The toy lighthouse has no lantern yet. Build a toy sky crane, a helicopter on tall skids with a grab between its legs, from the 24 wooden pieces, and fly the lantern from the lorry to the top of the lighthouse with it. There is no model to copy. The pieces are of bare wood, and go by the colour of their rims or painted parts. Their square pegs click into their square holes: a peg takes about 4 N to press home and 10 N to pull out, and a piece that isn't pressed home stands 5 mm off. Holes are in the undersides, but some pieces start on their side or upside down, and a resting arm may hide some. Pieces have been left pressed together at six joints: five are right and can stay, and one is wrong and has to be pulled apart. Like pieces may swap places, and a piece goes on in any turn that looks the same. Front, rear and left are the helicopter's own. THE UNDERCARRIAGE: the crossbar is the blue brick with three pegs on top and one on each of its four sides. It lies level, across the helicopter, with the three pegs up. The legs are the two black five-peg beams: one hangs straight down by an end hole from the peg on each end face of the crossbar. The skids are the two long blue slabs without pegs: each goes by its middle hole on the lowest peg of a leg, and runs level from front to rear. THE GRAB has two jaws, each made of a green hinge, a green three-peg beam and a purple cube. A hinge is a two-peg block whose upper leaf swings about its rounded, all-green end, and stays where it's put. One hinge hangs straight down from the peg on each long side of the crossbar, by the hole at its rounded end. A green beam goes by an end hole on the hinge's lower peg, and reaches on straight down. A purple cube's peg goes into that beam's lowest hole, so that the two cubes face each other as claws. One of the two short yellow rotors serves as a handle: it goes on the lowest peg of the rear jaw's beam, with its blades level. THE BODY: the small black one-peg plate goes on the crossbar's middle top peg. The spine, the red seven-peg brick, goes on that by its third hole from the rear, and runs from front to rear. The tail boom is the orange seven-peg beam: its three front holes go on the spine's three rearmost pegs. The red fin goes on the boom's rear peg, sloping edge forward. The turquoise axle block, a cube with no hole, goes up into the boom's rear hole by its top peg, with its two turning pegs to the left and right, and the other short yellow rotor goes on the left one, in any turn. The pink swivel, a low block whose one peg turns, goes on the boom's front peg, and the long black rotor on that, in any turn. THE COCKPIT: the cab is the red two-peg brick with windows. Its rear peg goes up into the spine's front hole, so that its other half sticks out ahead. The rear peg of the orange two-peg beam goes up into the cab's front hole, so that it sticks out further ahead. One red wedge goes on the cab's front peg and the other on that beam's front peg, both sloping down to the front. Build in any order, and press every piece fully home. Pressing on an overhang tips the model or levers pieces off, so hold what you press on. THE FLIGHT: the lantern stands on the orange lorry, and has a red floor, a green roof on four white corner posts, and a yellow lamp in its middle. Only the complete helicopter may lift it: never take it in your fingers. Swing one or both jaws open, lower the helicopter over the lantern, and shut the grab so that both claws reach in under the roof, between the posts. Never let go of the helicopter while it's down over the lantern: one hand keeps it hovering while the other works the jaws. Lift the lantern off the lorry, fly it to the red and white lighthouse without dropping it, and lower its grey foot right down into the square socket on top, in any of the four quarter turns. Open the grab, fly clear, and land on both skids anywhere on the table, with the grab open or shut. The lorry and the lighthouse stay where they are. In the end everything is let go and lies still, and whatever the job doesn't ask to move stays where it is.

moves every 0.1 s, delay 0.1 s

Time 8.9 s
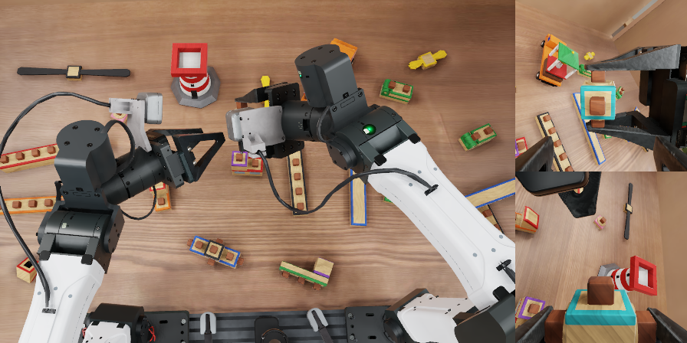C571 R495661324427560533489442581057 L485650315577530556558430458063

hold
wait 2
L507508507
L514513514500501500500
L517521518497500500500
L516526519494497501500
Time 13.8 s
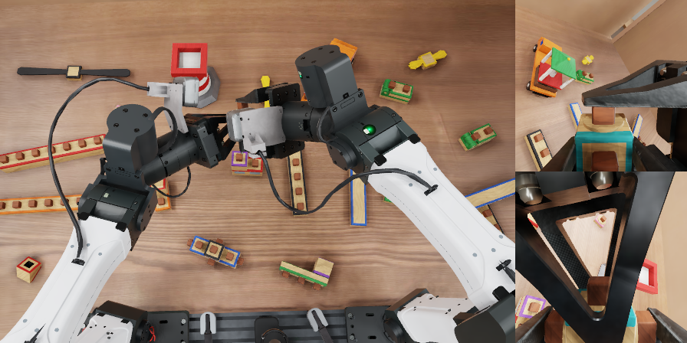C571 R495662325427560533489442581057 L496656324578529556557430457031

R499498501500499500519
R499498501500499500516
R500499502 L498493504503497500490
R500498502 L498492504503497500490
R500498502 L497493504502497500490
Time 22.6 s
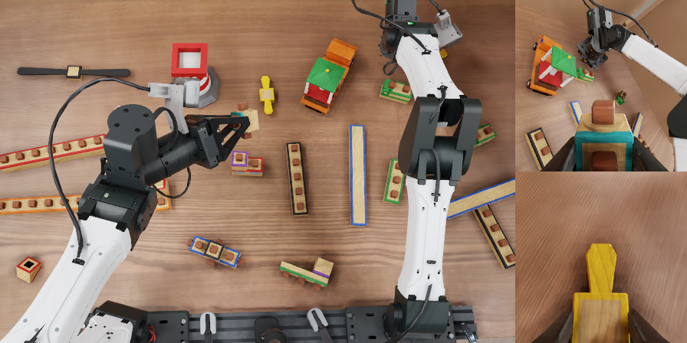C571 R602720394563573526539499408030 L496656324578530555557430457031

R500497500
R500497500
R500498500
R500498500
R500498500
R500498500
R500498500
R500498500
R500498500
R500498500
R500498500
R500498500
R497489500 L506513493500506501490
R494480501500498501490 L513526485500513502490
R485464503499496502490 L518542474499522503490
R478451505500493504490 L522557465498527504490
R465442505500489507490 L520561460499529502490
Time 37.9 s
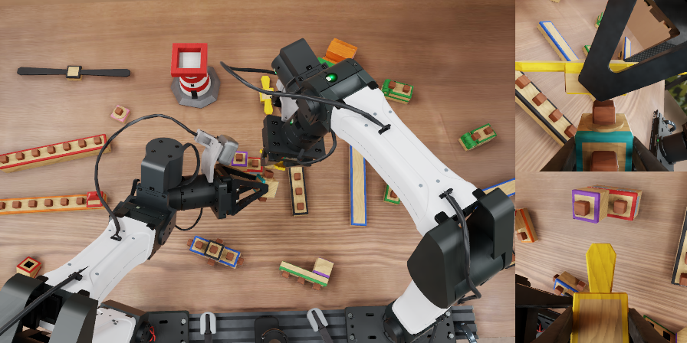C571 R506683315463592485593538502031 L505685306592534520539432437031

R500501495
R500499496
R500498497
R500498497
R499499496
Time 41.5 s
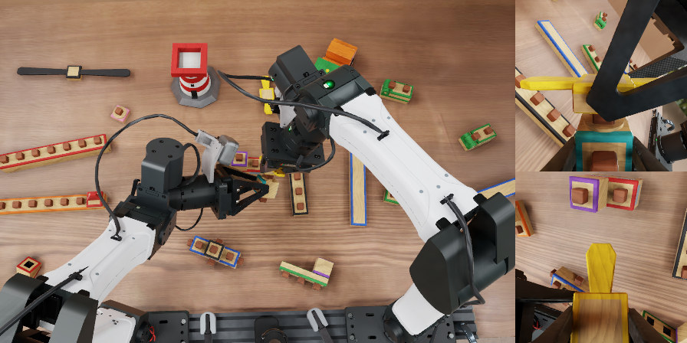C571 R506683313464592485593537502031 L505685305592533520538432437031

hold
hold
R501501501
hold
hold
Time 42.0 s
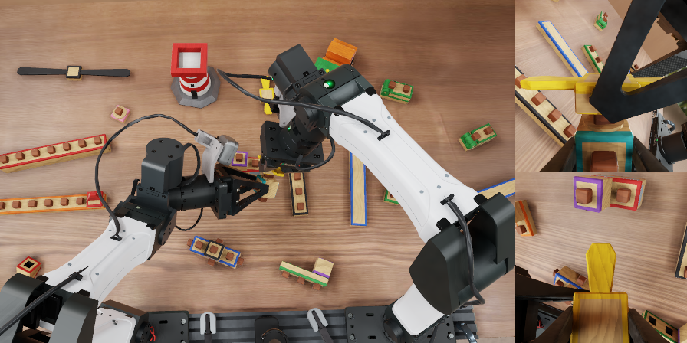C571 R506683313463592485593538502031 L505685306592534520538432437031

R501501501
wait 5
R502499504
R503497507500501500490 L500499500
R504496510
R504497512
R504501510
R504504508
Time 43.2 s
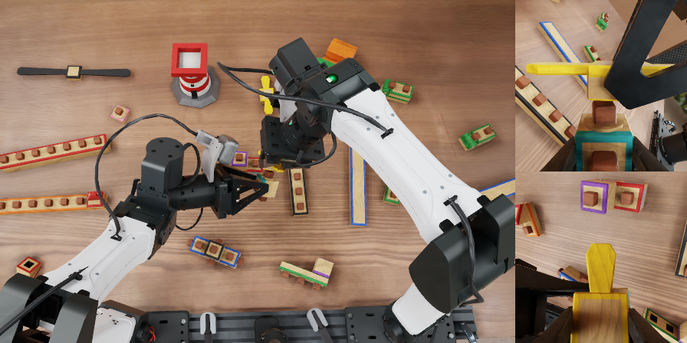C571 R506680314462592486592538502031 L505685306592534520539432437031

R504506505
R503506505
R503506505
R503506505
R503504504
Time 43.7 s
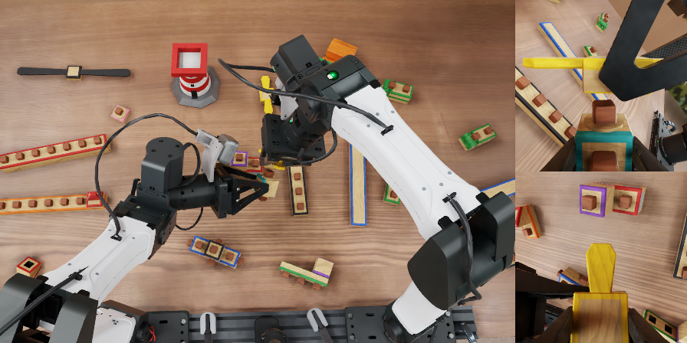C571 R506680315463592485593538502031 L505685306592534521539432437031

R501502502
hold
hold
hold
R502498507501501501490 L500499500499503496490
R504497515502501502490 L499499502498505493490
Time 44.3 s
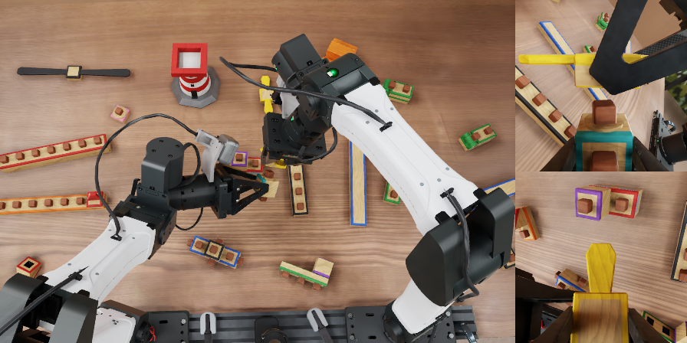C571 R507681316463592485593538502031 L505685306592533520538432437031

R501501507 L499501501496507490490
R497507495 L497503499495508489490
R496508490 L497503497494506492490
R498507489 L497504494494504496490
R498502491 L498503495496502498490
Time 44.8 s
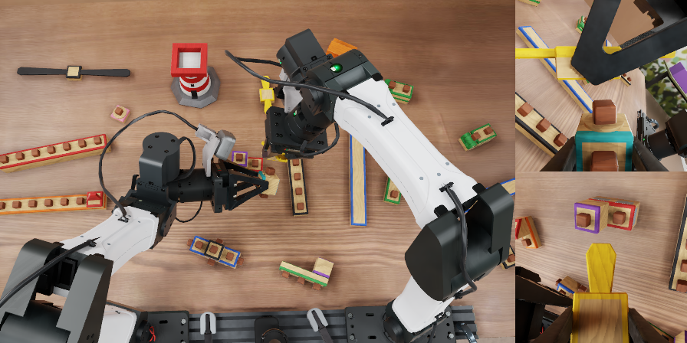C571 R507682319461591487592539501031 L505684307597523512525428435031

R499501492 L497503498
R499501492 L497504499
R499499493 L497504500
R500496496 L497505499
R500496499 L498504499
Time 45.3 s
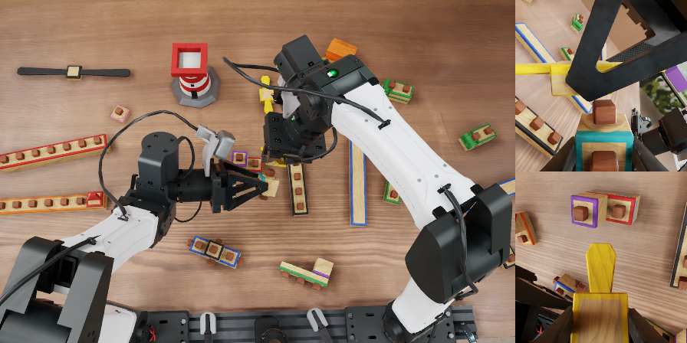C571 R507683317462591486592539501031 L505684306597522510523427436031

L499504498
L499504498
L499504498
L499503498
L499502499
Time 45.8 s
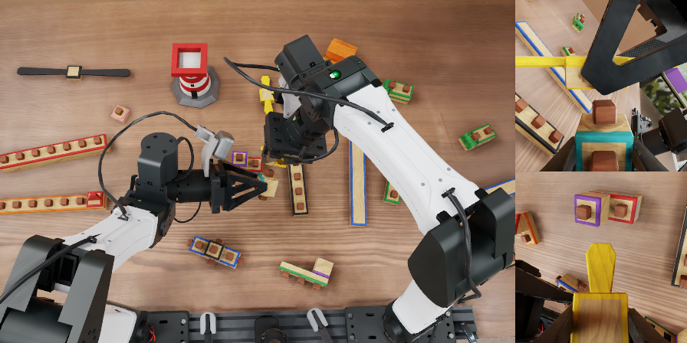C571 R507682317461591486592539501031 L505684306597522510523426437031

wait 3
R499502495499499499490
R498502490498498498490
R498503490
R499502492
R501501495
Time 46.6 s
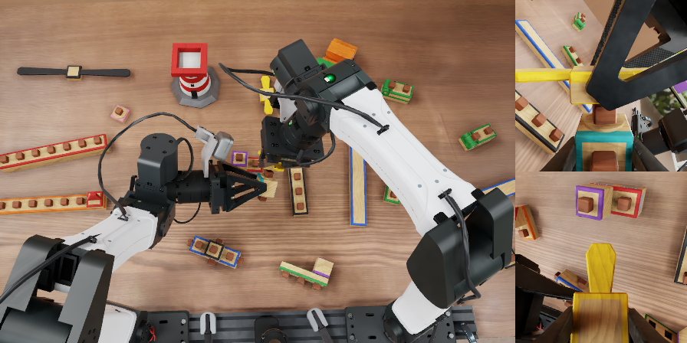C571 R506683314462591484592538502031 L505685306597522510524426437031

R501499497
R501498498
R501499498
R501500498
R500500497
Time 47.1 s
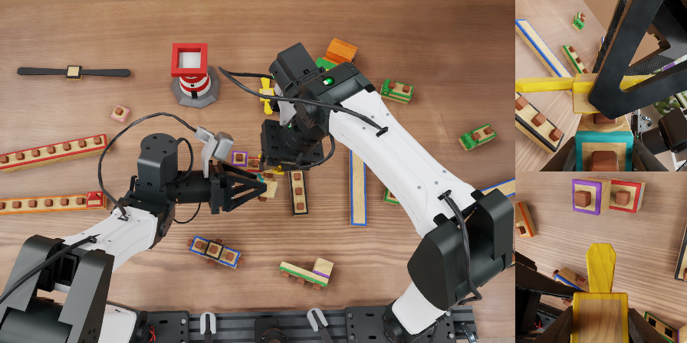C571 R506684313463591484592538502031 L505685306597522510523426437031

R500500497
R500500497
R500500498
R500500498
R501500498
R501500498
R500500498
hold
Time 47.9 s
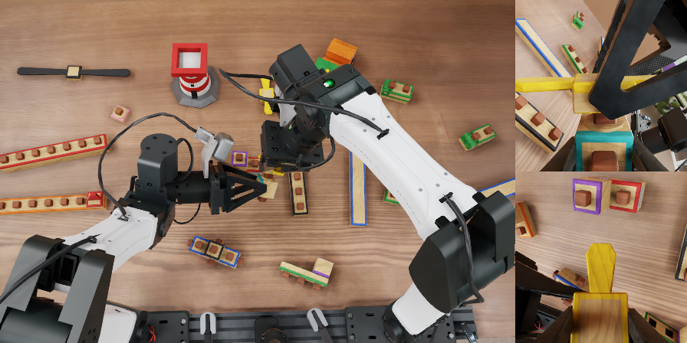C571 R506683313463591485592538502031 L505685306597522510523426437031

hold
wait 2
R502500499
R504500500499501500490
R504500500
R503500501
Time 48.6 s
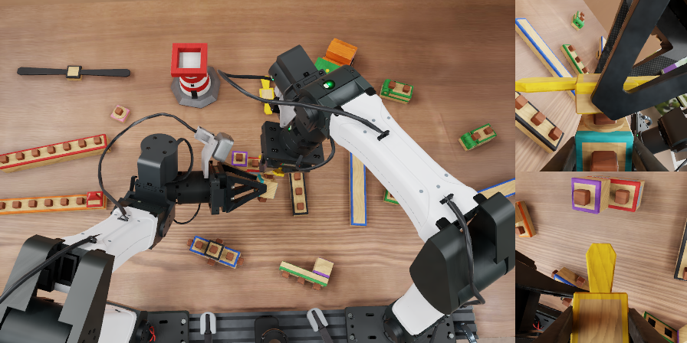C571 R506684313463592485593538502031 L505685306597522510523426437031

R502499502
R503499502
R503499502
R503499502
R502499502
R501499501
R501499501
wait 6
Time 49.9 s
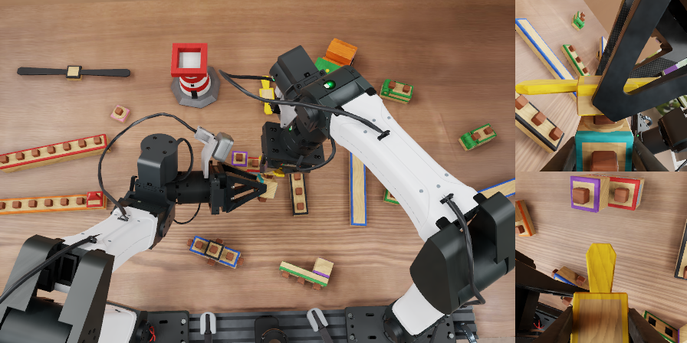C571 R506684313463591484593538502031 L505685306597522510523426437031

R497506490497499500490 L500496506502498500490
R494512478494498500490 L499492511505496500490
R491516467488496500490 L498484522509493501490
R490519459483494499490 L496477532513489501490
R490518462483494499490 L496477533513489501490
R491516465484495499490 L496478532514489501490
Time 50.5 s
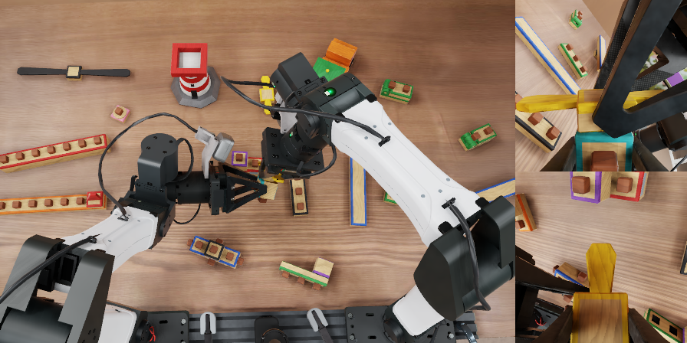C571 R506685310461591483592540501031 L505685305597521509522425437031

R491516465484495499490 L496478532514489501490
R491516465484495499490 L496478532514489501490
R494511481492497499490 L498487520508493501490
R498505496499499498490 L499496508503497501490
R500501503501499498490 L500500502501499500490
R503498510504500498490 L500503496498501500490
R502498510504500498490 L500503496
R501498508504500498490 L500503497
R501497508504500498490 L500503497
R501497508504500498490 L500503497
R501498508504500498490 L500503497
R501498508504500498490 L500503497
R501498507504500498490 L500503497
R501498507503500498490 L500503497
R501498507503500498490 L500503497
R501498507 L500503497
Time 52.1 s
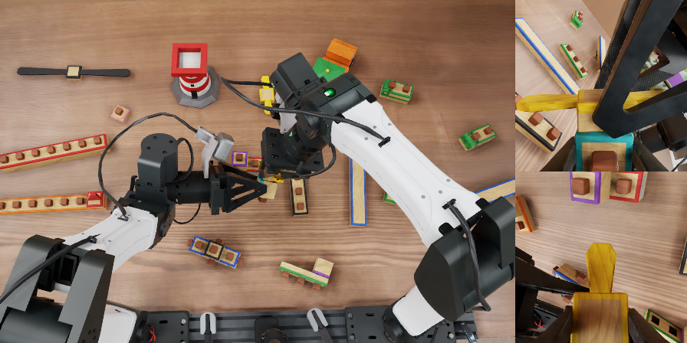C571 R506685310462591484592539501031 L505685305597521509522426437031

R501499505 L500504496
R501500504 L500505495
R501501503 L499506494497501501490
R501501503 L499506494497501501490
R501501503500500499519 L499506494497501501490
R501501503500500499519 L500505495
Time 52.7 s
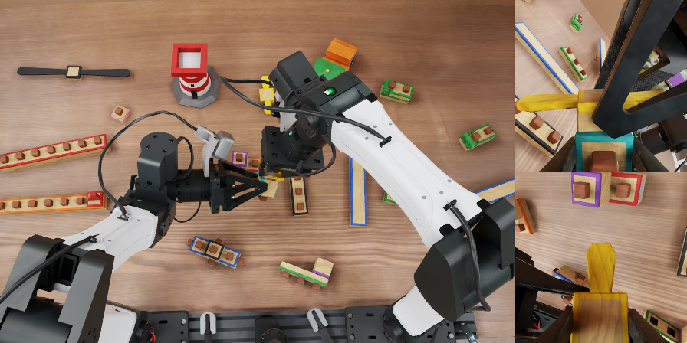C571 R506684311462591485592538501032 L505684306597521510522427436031

R500502503500500500516 L500505494
R497506495497499501500 L500503496
R495506492496498502500 L500503496
R495506492496498502500 L500502497
R499500491495499503500 L501499499501501499490
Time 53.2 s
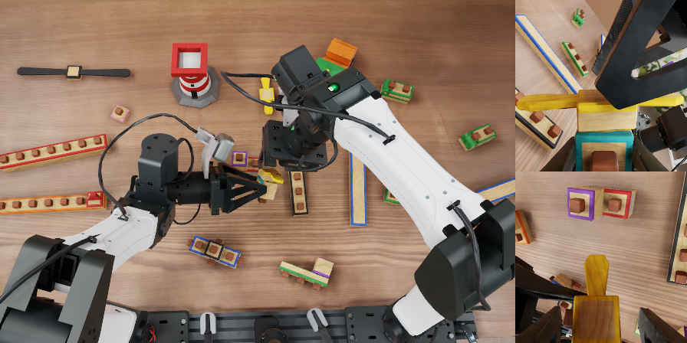C571 R507683314464593490593536502048 L505685305597522509523425438031

R504494491494500503500 L501496500
R509485493495500502500 L500496519503496505490
R511475499497500502500 L499496538504491510490
R509466506501500503500 L495489559511487518490
R509463509503499503500 L491485571515485523490
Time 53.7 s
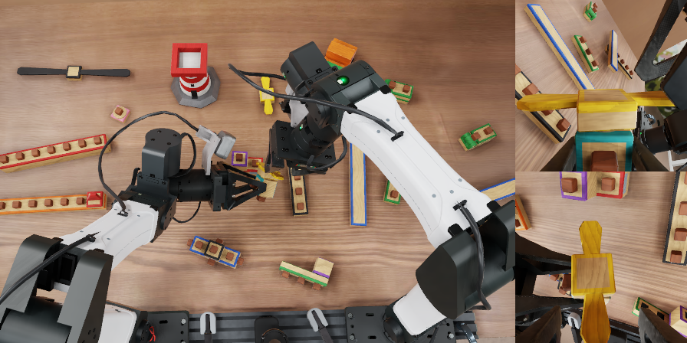C571 R511679311464592483593536499048 L504687309595531511531423444031

R510465507502499503500 L481484568517486529490
R510467507502499502500 L474484564517488534490
R505479506 L465480552517493538490
R501490505 L460477544517497540490
R499497502 L452472530515502541490
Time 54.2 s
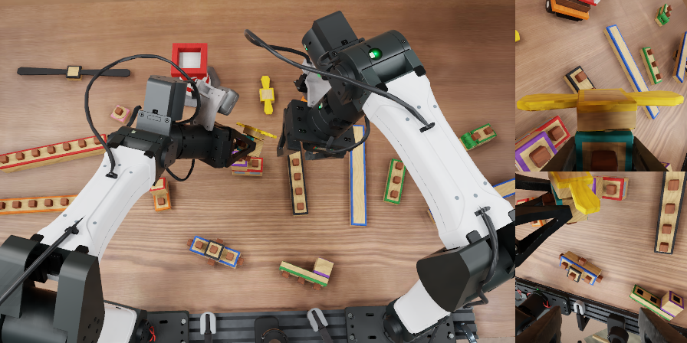C571 R515666313463592485593538501048 L498683326572566522566446448031

R500498501 L448470520512505542490
R500497501 L447476512510509540490
R500497501 L449483508508511537490
R499497501 L458511510506510530490
L467534514505508523490
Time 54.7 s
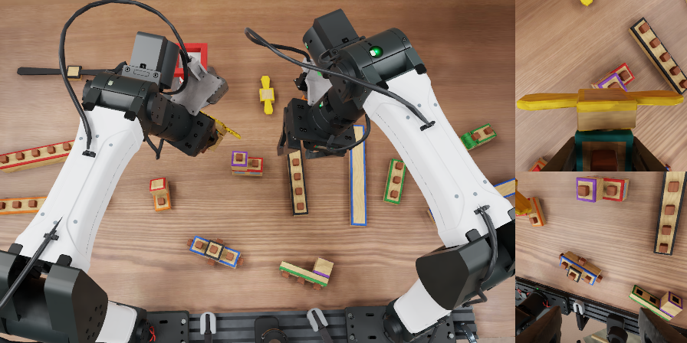C571 R515666314463592485593538501048 L481677325534592518577483439031

L474556510502506517490
L477571502498504515490
L480571495497503512490
L482565493498503510490
L486550494499502507490
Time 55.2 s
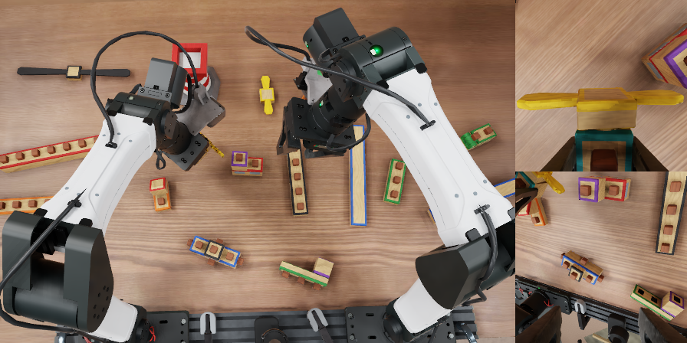C571 R515666314462591485592539501048 L474701326517597517573498432031

L489540497499500505490
L493525501500499503490
L494515502
L495509504
L496507504
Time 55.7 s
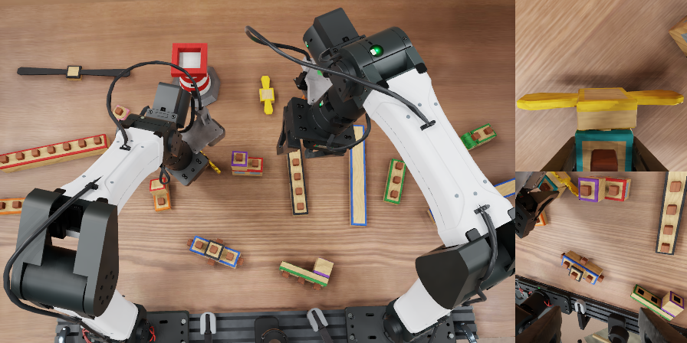C571 R515666314462591485592539501048 L471714324514598515572500430031

L496507504
L496508503
L496506504
L496505503
L496504503
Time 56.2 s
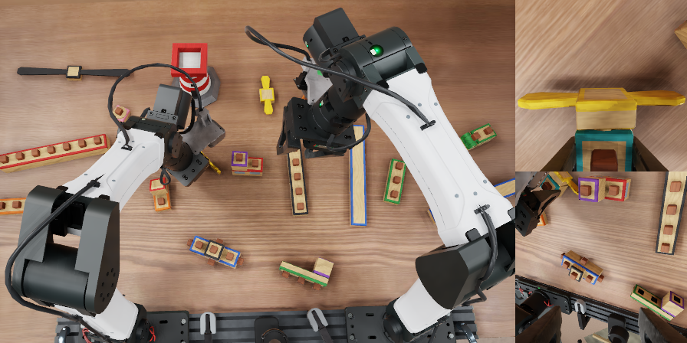C571 R515666314462591485592539501048 L471715324514598515572501430031

L496504503
L496504503
L496504503
L496504503
L496504502
L497503502500499501520
L497504502500499501520
L497503501500499501516
hold
L501497500
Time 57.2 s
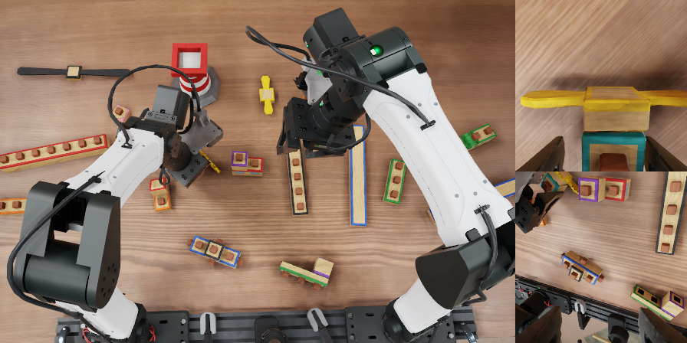C571 R515666314462591485592539501048 L470717325512598515572502431049

L502497501
L502486498
L502475495500502499500
L500463496
L500452504506502498500
L491451509508505500500
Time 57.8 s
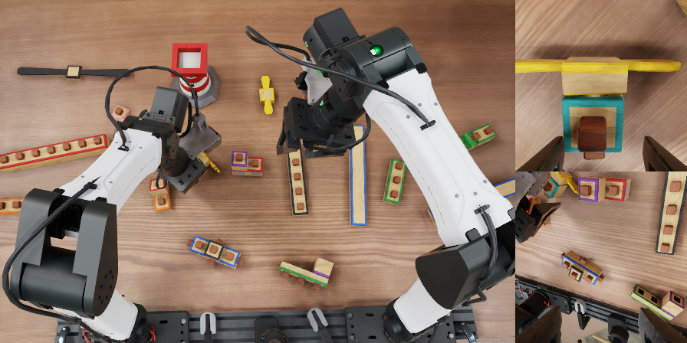C571 R515666314462591485592539501048 L469713320511599509572499431049

L481456507508509504500
L462471503506517511500
L447481500506525517500
L436488494502532521500
L432491486498537524500
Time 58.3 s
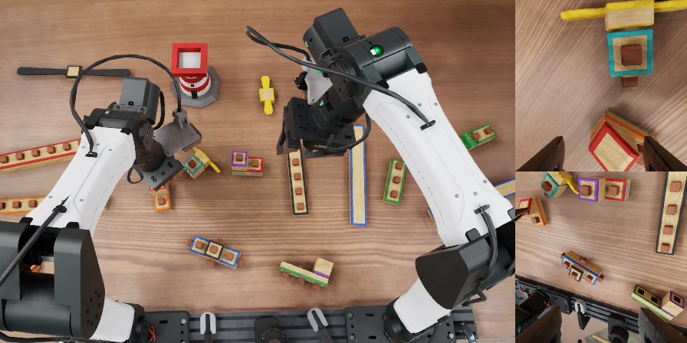C571 R515666314462591485592539501048 L455704318502599511562507422049

L434494477493539524500
L436496472489540523500
L444494472487537520500
L451493472486534517500
L470493481490525511500
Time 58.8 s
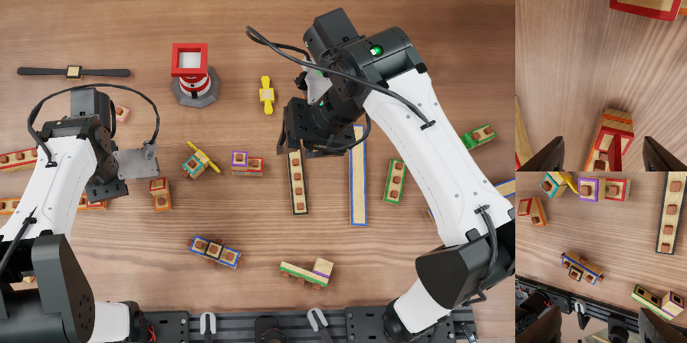C571 R515666314462591485592539501048 L430704309479598503523508403049

L485493490494516507500
L495494496498509503500
L498494496499505502500
L499495497500503501500
L499495497
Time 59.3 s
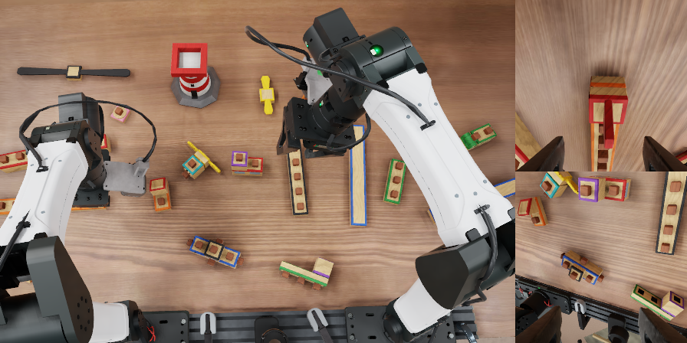C571 R515666314462591485592539501048 L424704305473596500507502400049

L500496498
L500498498
hold
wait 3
L499507499499501500500
L497515499499502501500
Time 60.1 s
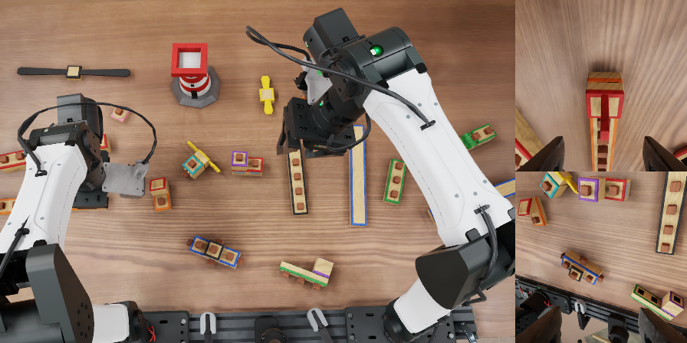C571 R515666314462591485592539501048 L424703305472596501505502400049

L496519499
L495519501
L495517501
L496517501
L497517502
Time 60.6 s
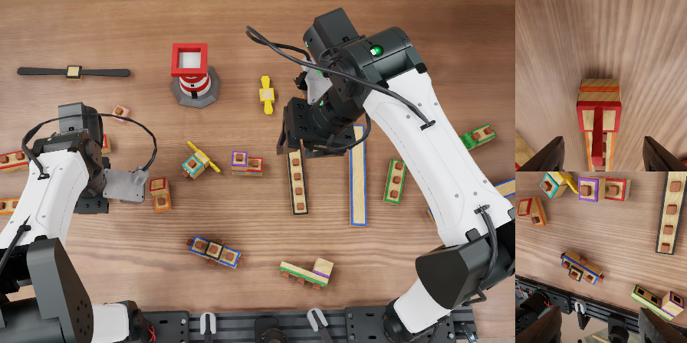C571 R515666314462591485592539501048 L422708304471596502504503400049

L497517502
L497517501
L497517500
L497516500
L497515501
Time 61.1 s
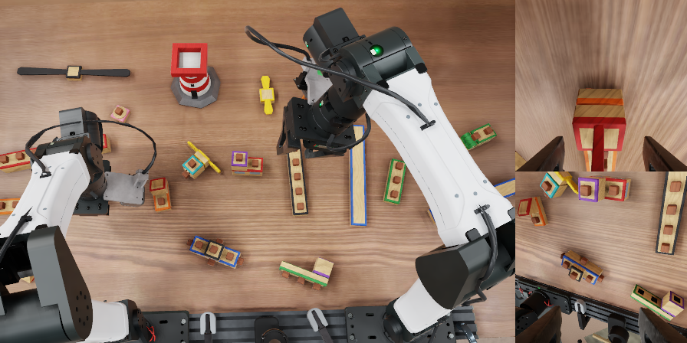C571 R515666314462591485592539501048 L421712304471596502503503400049

L498512501
L499510501
L499509501
L499508502
L499507501
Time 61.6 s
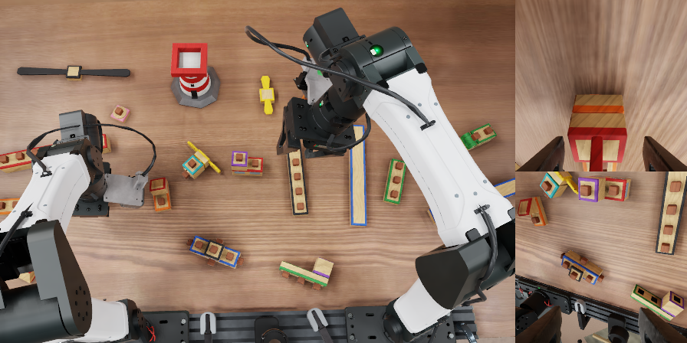C571 R515666314462591485592539501048 L421714303471596501503502400049

L500507502
L500507502
L500505501
L500502501500500500460
L500501501500500500460
